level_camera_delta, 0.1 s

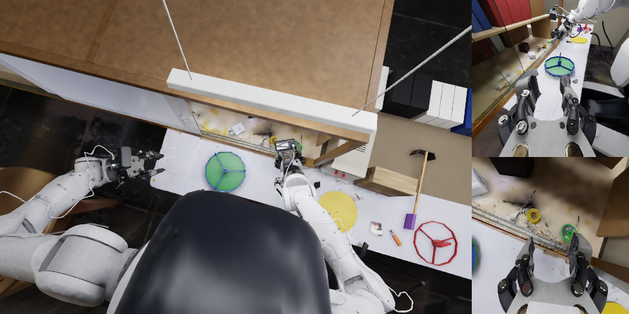R 197 981 196, -1 66 75, 98 -14 14, 68. L -261 896 138, 98 8 16, 16 0 -99, 39. Camera 1027, 0 98 18, 100 0 0

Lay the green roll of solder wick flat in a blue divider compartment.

R545507513504506498501 L500500500500500500501
